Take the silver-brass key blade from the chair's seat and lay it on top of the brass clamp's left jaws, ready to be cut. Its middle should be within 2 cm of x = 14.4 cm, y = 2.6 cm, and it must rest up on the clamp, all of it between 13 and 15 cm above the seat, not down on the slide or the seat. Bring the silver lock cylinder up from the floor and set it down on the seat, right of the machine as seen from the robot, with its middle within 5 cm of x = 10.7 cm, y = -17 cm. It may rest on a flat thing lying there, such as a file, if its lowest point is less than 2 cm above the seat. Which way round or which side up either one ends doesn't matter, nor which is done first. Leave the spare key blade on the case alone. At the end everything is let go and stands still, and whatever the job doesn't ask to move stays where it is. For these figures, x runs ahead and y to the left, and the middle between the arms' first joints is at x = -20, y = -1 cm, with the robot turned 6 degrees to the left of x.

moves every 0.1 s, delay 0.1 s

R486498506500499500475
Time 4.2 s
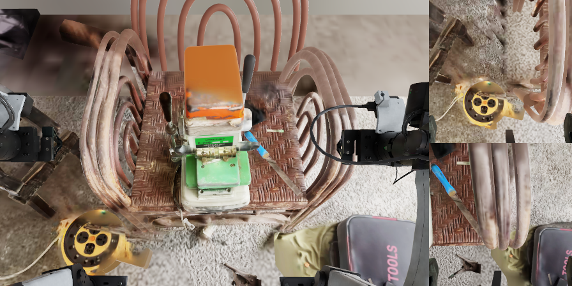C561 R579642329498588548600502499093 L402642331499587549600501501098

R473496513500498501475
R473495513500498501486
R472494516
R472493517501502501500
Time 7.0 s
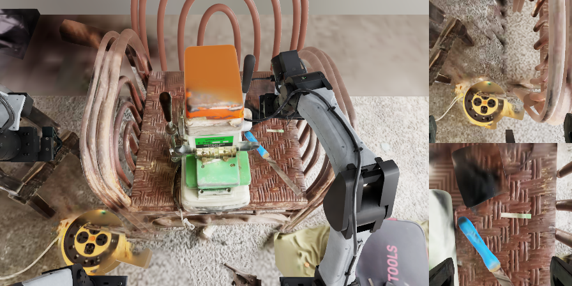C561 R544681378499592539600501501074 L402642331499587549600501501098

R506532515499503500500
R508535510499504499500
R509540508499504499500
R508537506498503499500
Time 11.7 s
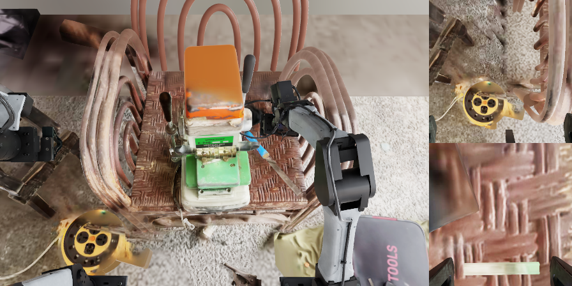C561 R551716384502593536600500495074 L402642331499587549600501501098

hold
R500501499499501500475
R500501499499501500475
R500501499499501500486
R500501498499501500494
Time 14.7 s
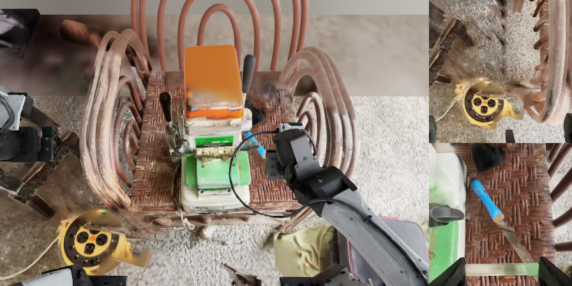C561 R540675338498571570600500503055 L402642331499587549600501501098

R477479494524502503500
R473479497524502504500
R471476501525504505500
R473478501524504506500
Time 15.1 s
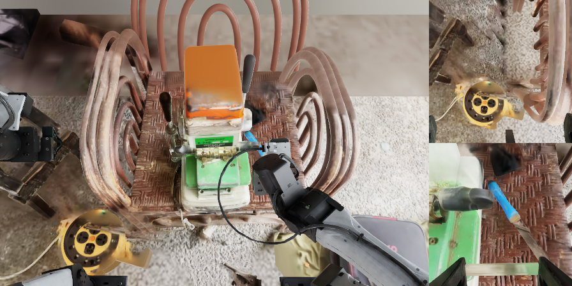C561 R531677334496563578600497508055 L402642331499587549600501501098

R469479504523504506500
R468480508522505506500
R465480508521505506500
R462479509521504507500
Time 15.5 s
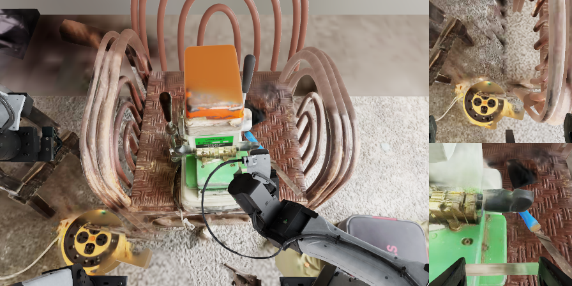C561 R519679332494553585599494510055 L402642331499587549600501501098

R462477512521505508500
R461475514521505509500
R470470513519505510500
R471463515519504512500
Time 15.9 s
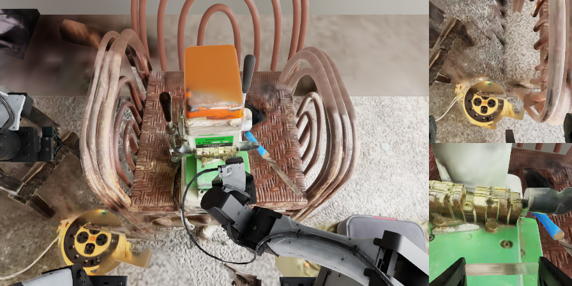C561 R507684333495545589599490510055 L402642331499587549600501501098

R474461516518504512500
R473465515516504510500
R476468512514503509500
R480469510513503508500
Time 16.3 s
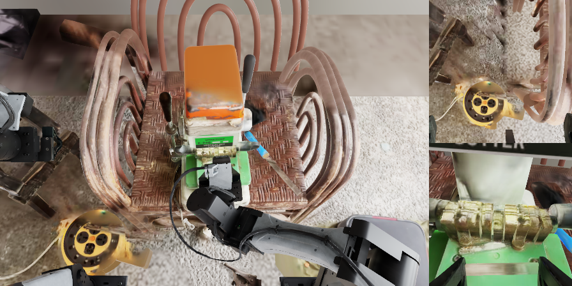C561 R500682336496537593599492508055 L402642331499587549600501501098

R486469508512503508500
R489470509511503508500
R490471509510502508500
R490472510509502507500
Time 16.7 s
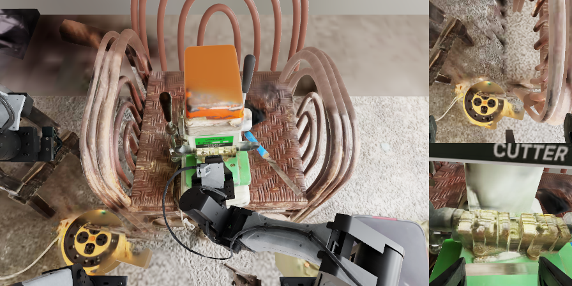C561 R496682338496533594599492507055 L402642331499587549600501501098

R490473510509502507500
R491473511509502507500
R493473509509502507500
R495473507508502507500
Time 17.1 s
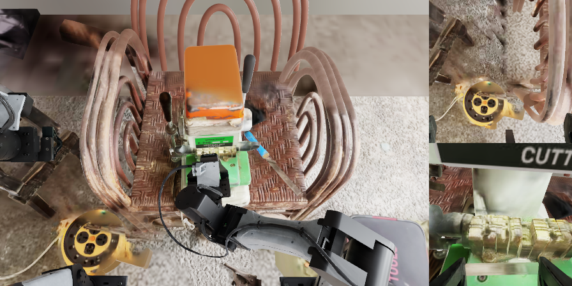C561 R494682339495532595599492508055 L402642331499587549600501501098

R497472506508502508500
R498472505507502508500
R498472505507502507500
R498473504507502507500
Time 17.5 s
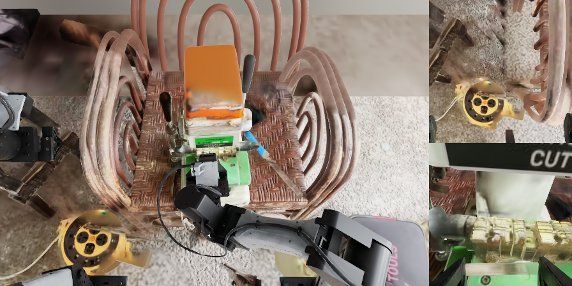C561 R494682339495531595599493508055 L402642331499587549600501501098

R498475504506502507500
R500479503505502506500
R501484501504501504500
R501490500502501503500
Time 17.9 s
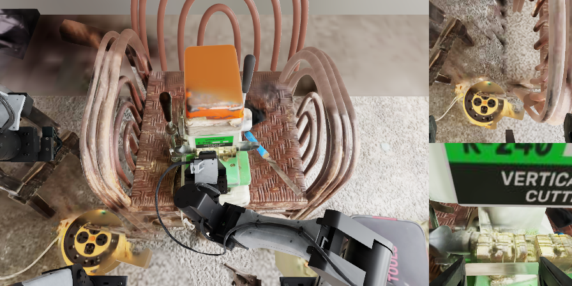C561 R493676340495526596600497506055 L402642331499587549600501501098

R501496500
hold
R500503500
R500503500
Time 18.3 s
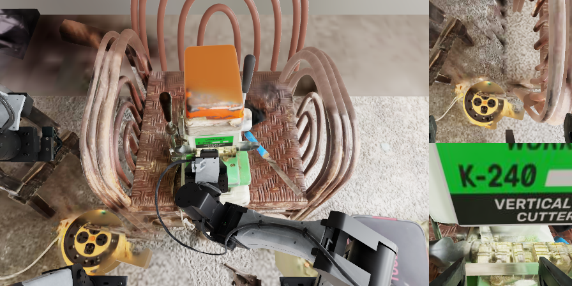C561 R493675340495525597600499505055 L402642331499587549600501501098

R500503500
R500503500
R500502500
R499502500
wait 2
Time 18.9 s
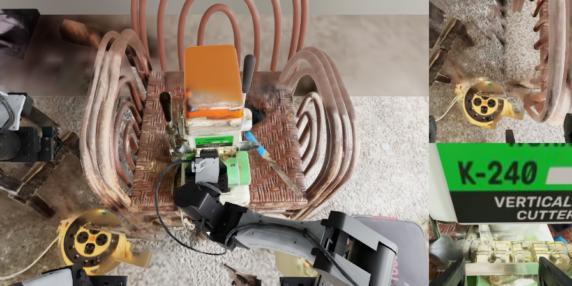C561 R493675340495525597600498505055 L402642331499587549600501501098

hold
hold
R499503507
R499505513
R498506517
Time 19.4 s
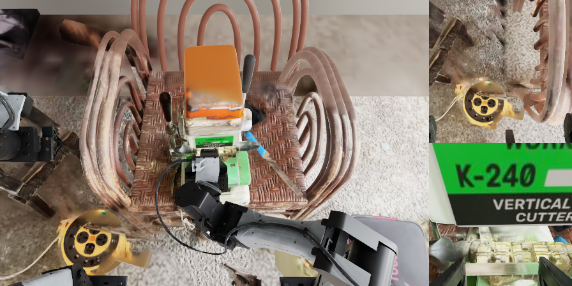C561 R494675343497525597600500504055 L402642331499587549600501501098

R496508516
R494508512500497498500
R494508508500497498500
R494509505500497499500
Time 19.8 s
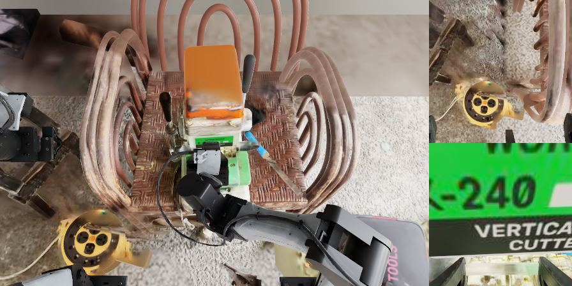C561 R494676346497526597600499503055 L402642331499587549600501501098

R494511504
R495513504
R496513504
R497511502
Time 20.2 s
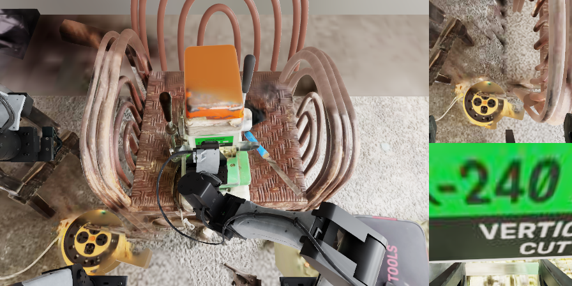C561 R493678347496525597600500504055 L402642331499587549600501501098

R497509501
R498508500
R498509500
R498509500500499497500
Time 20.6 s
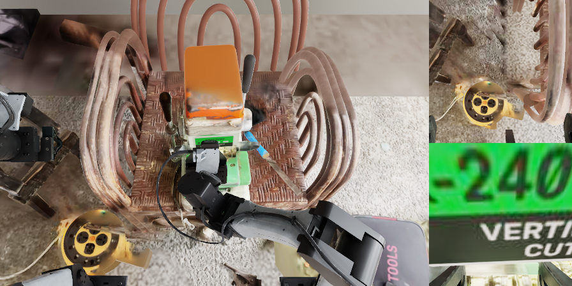C561 R493678348495525597600501504055 L402642331499587549600501501098

R499509499
R500507499
R501504498
R501503498
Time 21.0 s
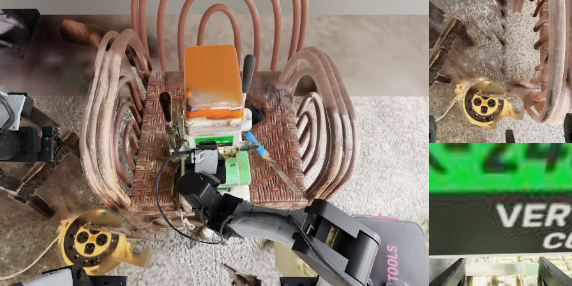C561 R492679348495525597600499505055 L402642331499587549600501501098

R501503499
R501502499
hold
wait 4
R501500500500500500528
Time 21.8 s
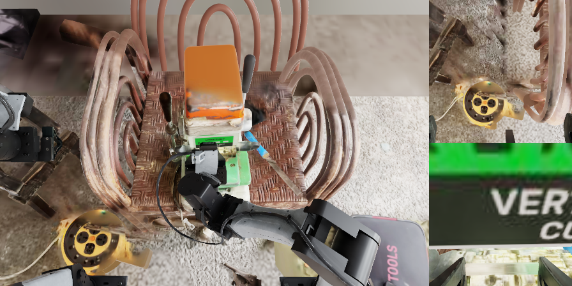C561 R493680348495525597600498505055 L402642331499587549600501501098

R501500500500500500528
R501500500500500500517
hold
hold
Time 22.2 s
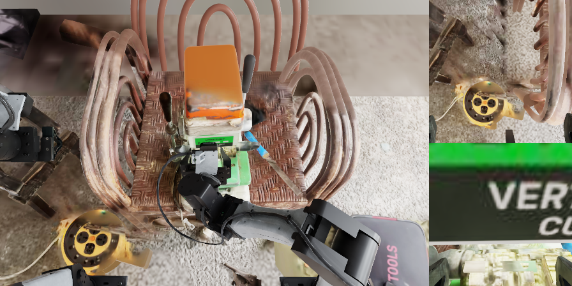C561 R493680348495525597600498505082 L402642331499587549600501501098

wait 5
R499493487
R499487474
R498488462499498499500
R497489455499497500500
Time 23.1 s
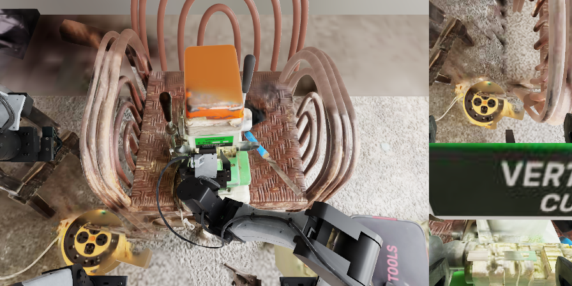C561 R492679342493526596600497508082 L402642331499587549600501501098

R499495455499497499500
R502500469
R502505470499499498500
R500507468499498499500
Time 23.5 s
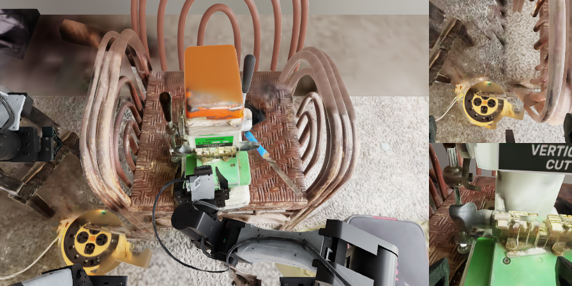C561 R489680328488527595599495514082 L402642331499587549600501501098

R497509461498497499500
R497504469
R499507472499498500500
R500511472499498499500
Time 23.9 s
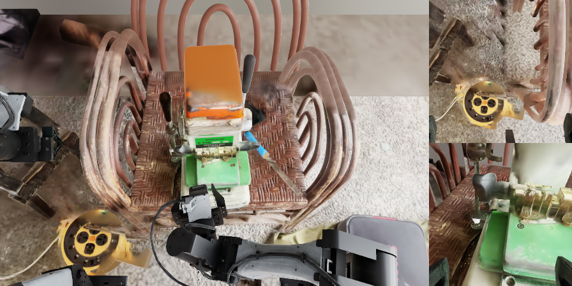C561 R487683318482529594598494520082 L402642331499587549600501501098

R498517467498497498500
R498512474499497499500
R499520478498498498500
R500529480498499496500
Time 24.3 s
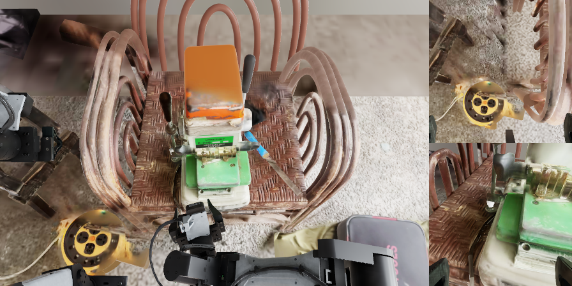C561 R484688308476532592596494527082 L402642331499587549600501501098

R497536476497498495500
R499528480498498496500
R501528485498499497500
R500531487497499498500
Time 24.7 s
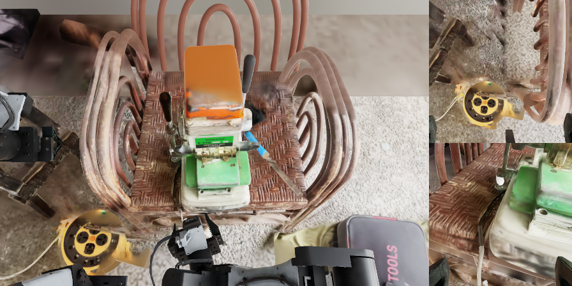C561 R483698302474536590595490531082 L402642331499587549600501501098

R497540485496498497500
R498532487497498498500
R496532489495498500500
R495534490495498501500
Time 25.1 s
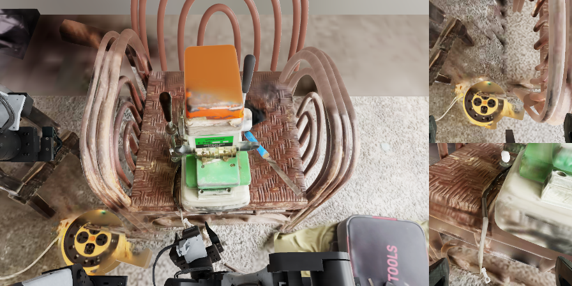C561 R483709299474539588593488534082 L402642331499587549600501501098

R493542489494497500500
R494534490495497499500
R493533491494498500500
R492535492493498501500
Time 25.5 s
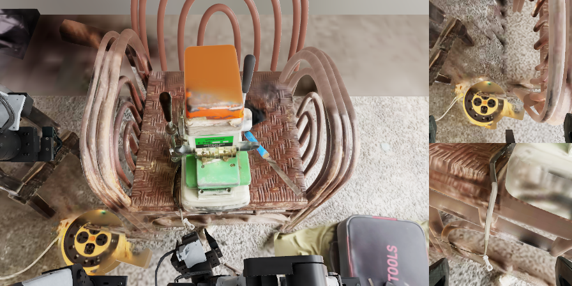C561 R482721297473544585592486537082 L402642331499587549600501501098

R491543492492497500500
R490533493494498500500
R487531494494498502500
R485532495493498502500
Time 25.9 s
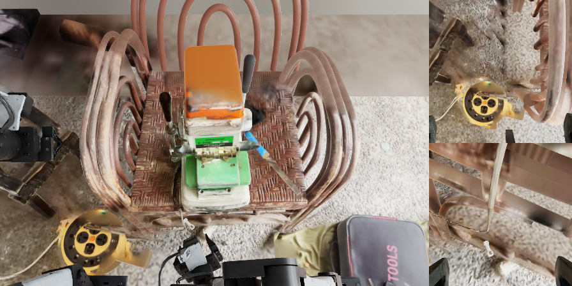C561 R481733295472550582591485539082 L402642331499587549600501501098

R487541495492497501500
R491533496494498500500
R491533496494498500500
R489535497494498501500
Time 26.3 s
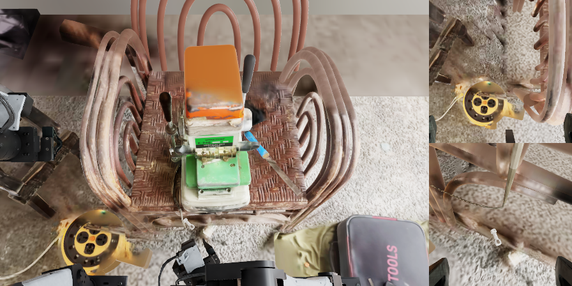C561 R480743294471555579589486543082 L402642331499587549600501501098

R489542498493498500500
R494534499494498499500
R495534499494498499500
R493536498494497500500
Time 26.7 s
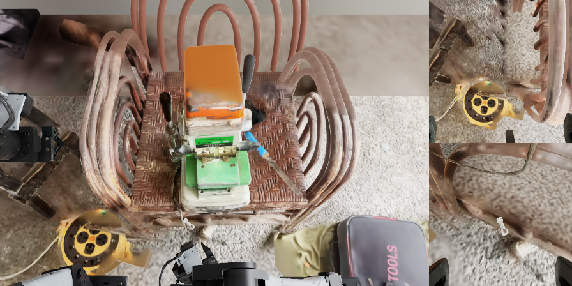C561 R479754293470559575589488545082 L402642331499587549600501501098

R492545498494497499500
R496536499495497499500
R496535500495497499500
R495536501495497499500
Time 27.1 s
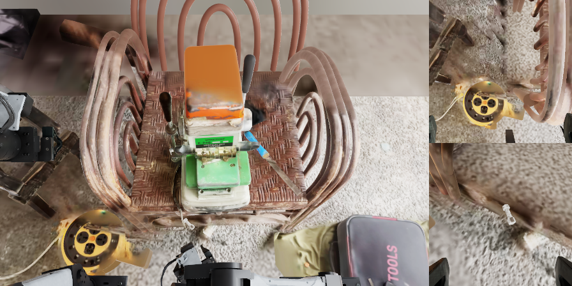C561 R478767293469564571587490548082 L402642331499587549600501501098

R493544502494497499500
R497535501495497498500
R499534505494496498500
R498536509494496499500
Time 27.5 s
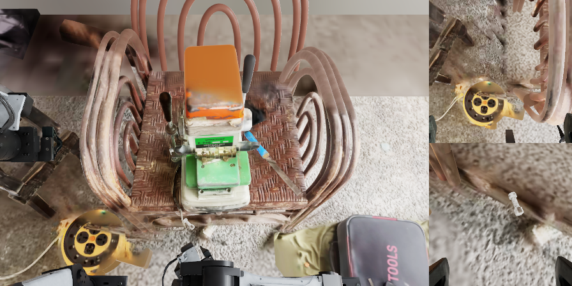C561 R478777293468567567586491550082 L402642331499587549600501501098

R497543512492495500500
R499533508494496499500
R499528513494495499500
R495525520493494500500
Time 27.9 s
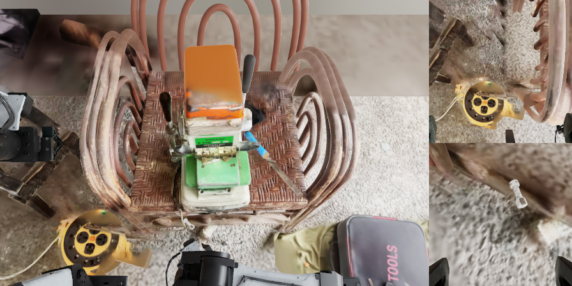C561 R478789299467571562585494552082 L402642331499587549600501501098

R493527524493494501500
R498524521493495499500
R498520515495495499500
R495516511496495499500
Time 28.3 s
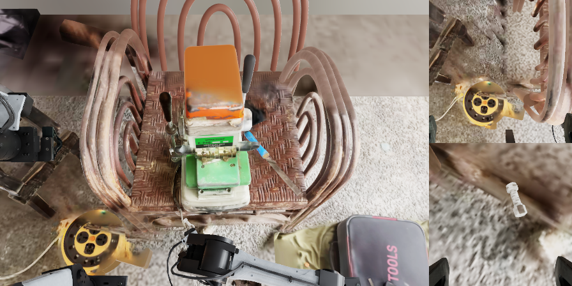C561 R478794307466574558585497553082 L402642331499587549600501501098

R494515510497495499500
R496513509497496499500
R500513509497497499500
R501512507497497498500
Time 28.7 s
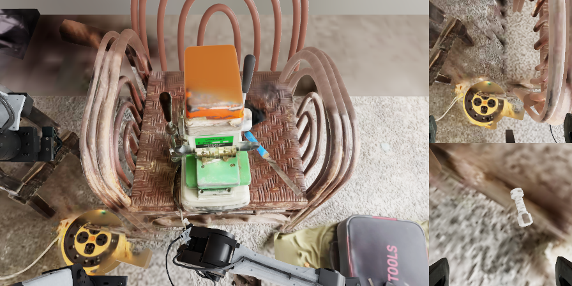C561 R475797311464575556583499556082 L402642331499587549600501501098

R500512505498497498500
R500511505498498498500
R500511505498498498500
R502511504498499498500
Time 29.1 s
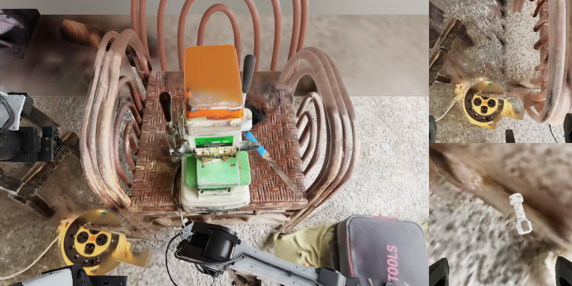C561 R474798313463575555582500557082 L402642331499587549600501501098

R504510501497499498500
R505510498497499497500
R504509497498499497500
R504509497498499497500
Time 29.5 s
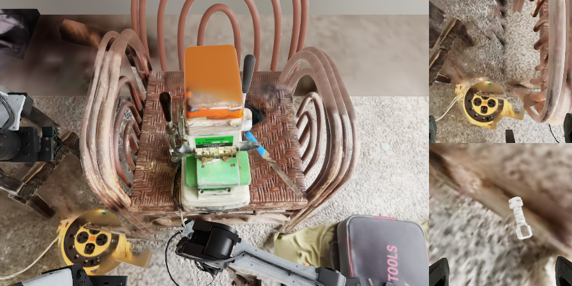C561 R474798314462575555582500557082 L402642331499587549600501501098

R504508497498499498500
R504507497498499498500
R503505498
R501502500
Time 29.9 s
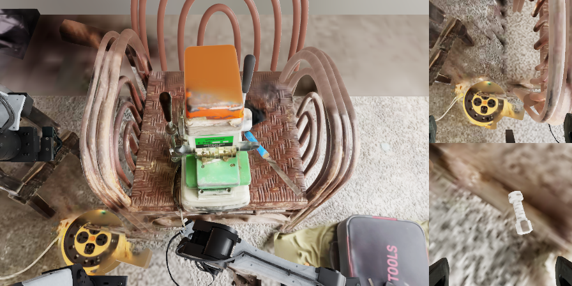C561 R475800313464577553582499557082 L402642331499587549600501501098

hold
hold
hold
hold
R498507513501499501466
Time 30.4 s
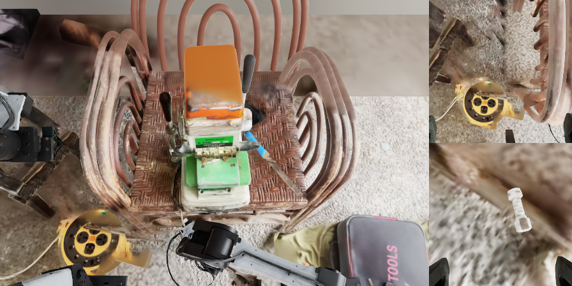C561 R475801313464577553582499558074 L402642331499587549600501501098

R496514525502498501466
R497513524502498501482
R498513522502497500500
R497511517501496500500
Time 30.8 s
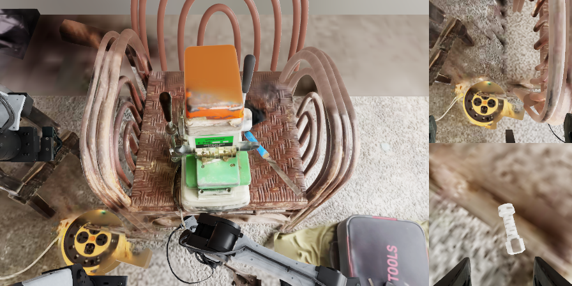C561 R474805322463575554582499557049 L402642331499587549600501501098

R493512517501496501500
R495510513501496501500
R498511509
R498511504
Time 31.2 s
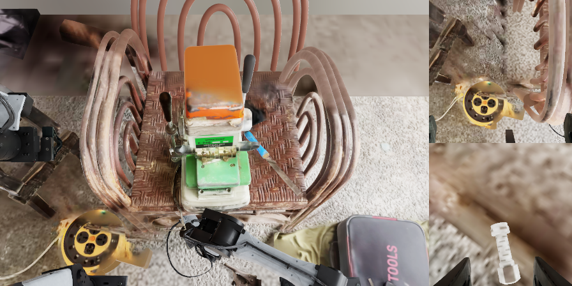C561 R472809327460574554581500559049 L402642331499587549600501501098

R496511501
R496510501
R496509502
R497509502
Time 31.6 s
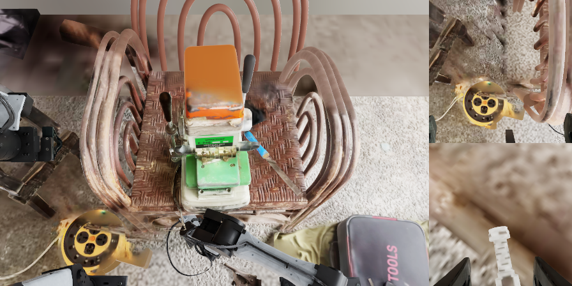C561 R471812328460574554580500560049 L402642331499587549600501501098

R498509502
R500507502
R500504501
hold
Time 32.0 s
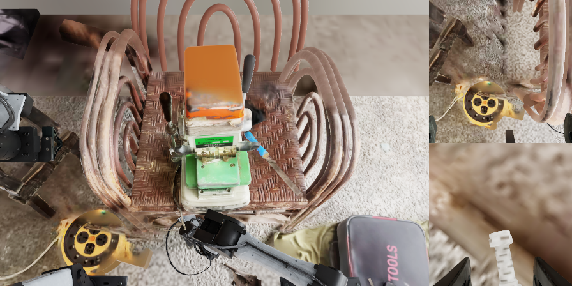C561 R471814329460574554580499560049 L402642331499587549600501501098

hold
hold
hold
R499500499500500500460
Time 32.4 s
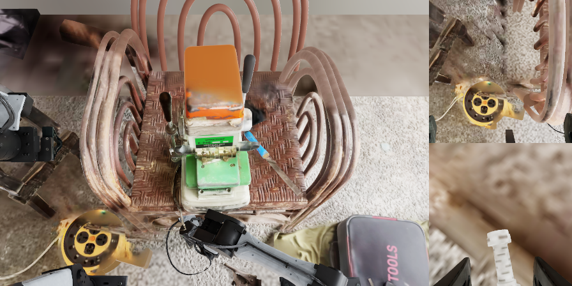C561 R471814329460574554580499560049 L402642331499587549600501501098

R500500499500500500460
R500501499500500500471
R500500499500500500483
R500500499500500500483
